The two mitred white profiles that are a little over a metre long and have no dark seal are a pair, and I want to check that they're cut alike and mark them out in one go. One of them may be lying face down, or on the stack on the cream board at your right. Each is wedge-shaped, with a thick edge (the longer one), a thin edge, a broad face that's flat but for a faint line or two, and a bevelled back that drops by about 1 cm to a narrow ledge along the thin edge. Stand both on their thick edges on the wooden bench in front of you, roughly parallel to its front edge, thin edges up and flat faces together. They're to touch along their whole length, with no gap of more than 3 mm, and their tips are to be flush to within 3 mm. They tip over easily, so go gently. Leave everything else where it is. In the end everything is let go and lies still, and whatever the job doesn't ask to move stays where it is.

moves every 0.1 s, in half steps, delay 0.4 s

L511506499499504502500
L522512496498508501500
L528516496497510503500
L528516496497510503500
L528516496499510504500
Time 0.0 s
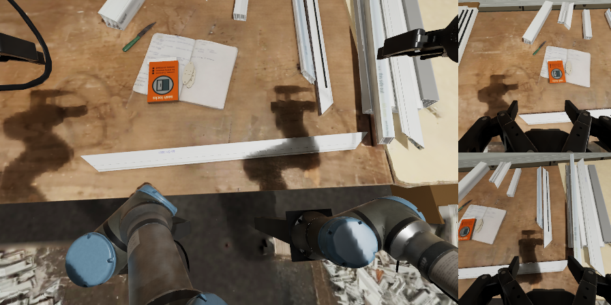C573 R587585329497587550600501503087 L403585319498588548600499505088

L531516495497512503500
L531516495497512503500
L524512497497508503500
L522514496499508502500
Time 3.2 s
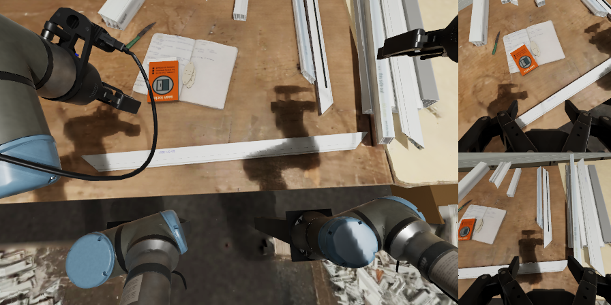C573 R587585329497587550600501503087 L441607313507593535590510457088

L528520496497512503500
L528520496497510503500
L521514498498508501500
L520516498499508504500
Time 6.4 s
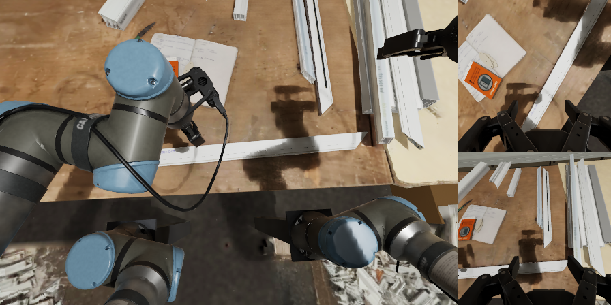C573 R587585329497587550600501503087 L476634308507598520557513419088

L524524497497510503500
L524524497497510503500
L520518498498508501500
L518518497499508502500
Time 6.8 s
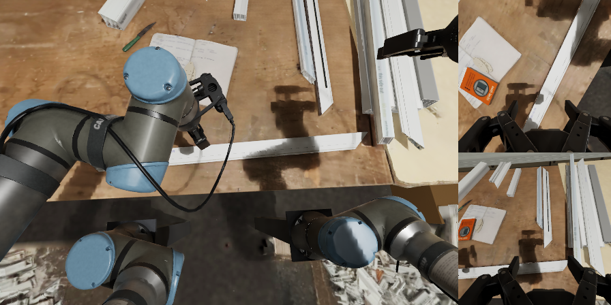C573 R587585329497587550600501503087 L481638308506598518551513415088

L518520497499508502500
L522526496497512503500
L521526498497512503500
L521526498497512503500
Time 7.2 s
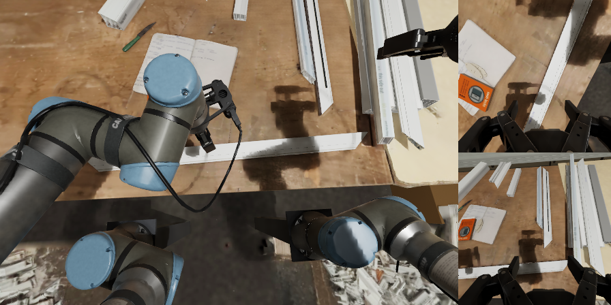C573 R587585329497587550600501503087 L484641307506598516546512412088

L524524497499510504500
L522526496497510503500
L518520497497508503500
L515520498498508501500
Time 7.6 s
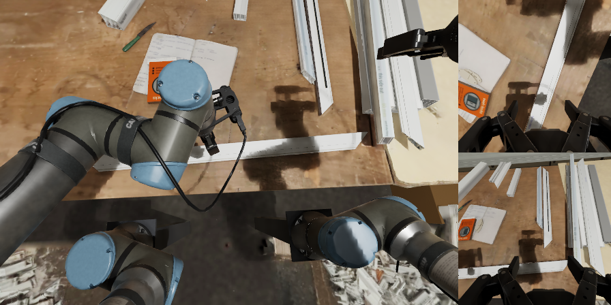C573 R587585329497587550600501503087 L488646307505599515539512409088

L517520499499510502500
L517526499499512504500
L520528498497512503500
L518528497497510503500
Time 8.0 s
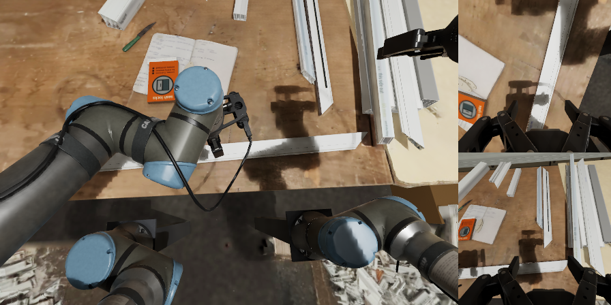C573 R587585329497587550600501503087 L491650306503599513534511407088

L520528498498510501500
L520528498497510503500
L515522498497508503500
L513522498499508504500
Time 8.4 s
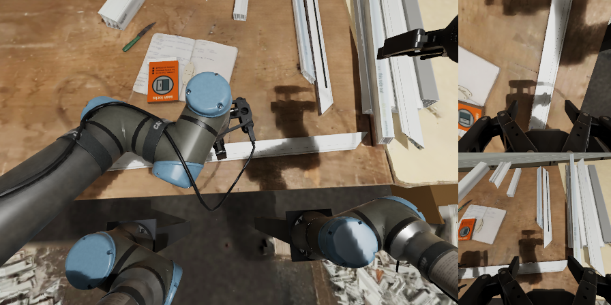C573 R587585329497587550600501503087 L494655306503599511528510404088

L513522500499510502500
L513530498499512502500
L513530498497510503500
L514532496497510503500
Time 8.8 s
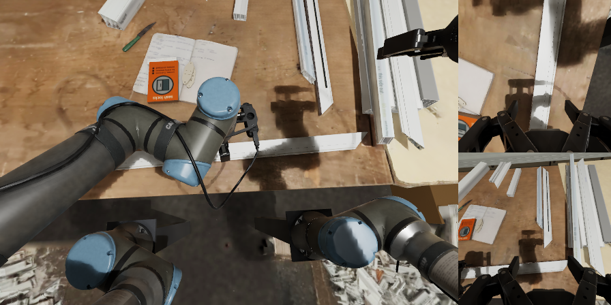C573 R587585329497587550600501503087 L497658305501600509523509403088

L513532498497510503500
L513528500498510501500
L511524499498508501500
L509522499
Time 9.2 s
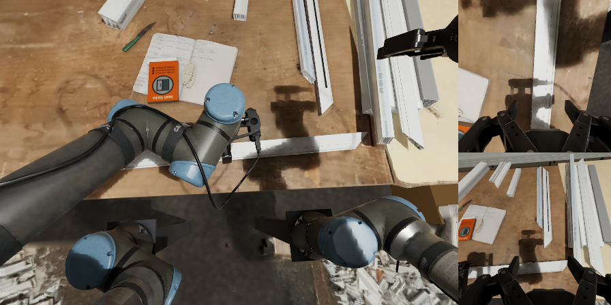C573 R587585329497587550600501503087 L500664305500600508516508402088

L506520500
L504522499
L502520499
L504518499
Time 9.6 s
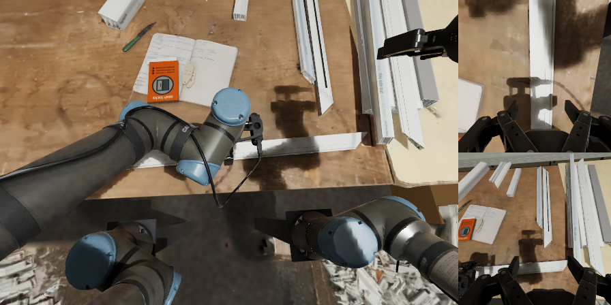C573 R587585329497587550600501503087 L501668305500600506511506401088

L504516499
L504516499
L502514499
L502512499
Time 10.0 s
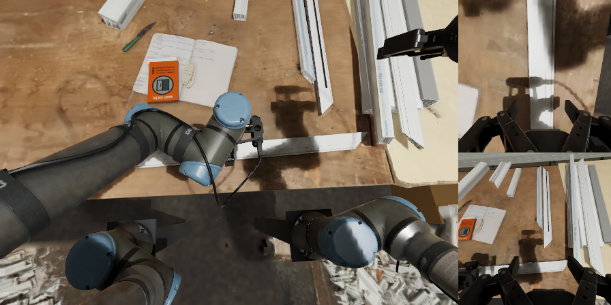C573 R587585329497587550600501503087 L502672305500600507511507401088

L502512499
L502512499
L501510498
L500508500
